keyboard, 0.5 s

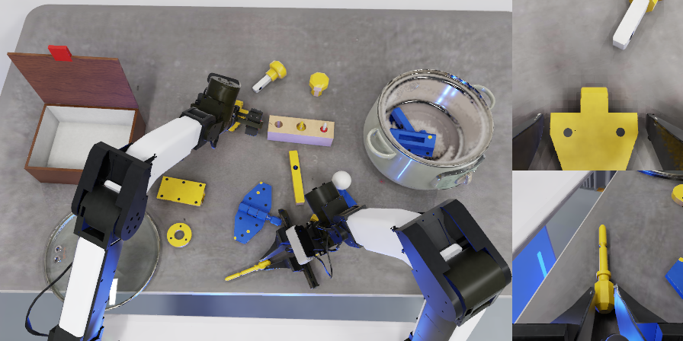R 29 870 183, -79 53 -30, -35 0 94, 15. L -44 870 547, 22 76 62, 94 0 -33, 81. Camera 882, 1 91 41, 100 -1 0

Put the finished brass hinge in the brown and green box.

R> x15 L> d1 x59
